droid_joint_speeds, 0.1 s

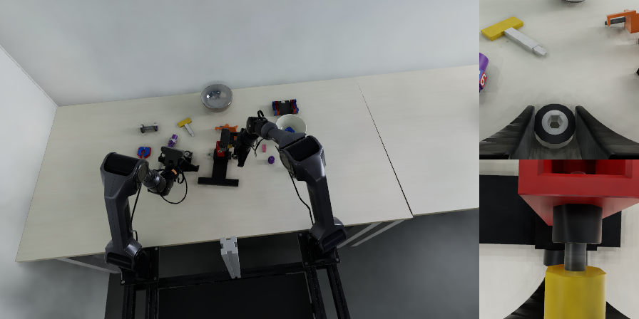R joints 27 126 -83 27 44 -75, 387 -54 27, 5 33 -94, 99 -16 0, 15. L joints -21 123 -35 2 -53 -1, 409 151 24, 80 -32 -51, -37 -93 0, 33. Camera -156 -33 998, 47 -3 -88, -9 -100 -1

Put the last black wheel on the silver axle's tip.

[0.00, 0.00, 0.00, 0.00, 0.00, 0.00, 1.00, 0.01, -0.33, 0.03, -0.05, 0.33, -0.05, 1.00]
